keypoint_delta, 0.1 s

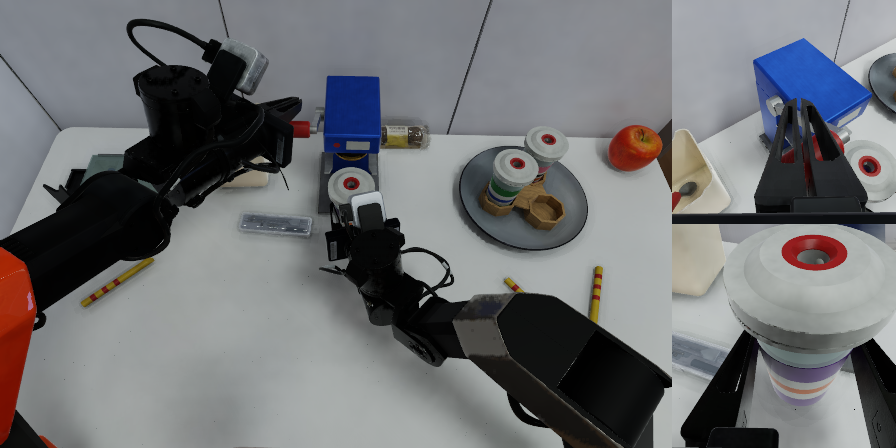R 23 557 359, -23 22 95, 97 -1 23, 52. L -52 388 400, 57 27 78, 81 0 -59, 3. Camera 656, 0 86 50, 100 0 0

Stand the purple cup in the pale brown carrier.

R500498501540498509461499490 L500500500497500502504500497
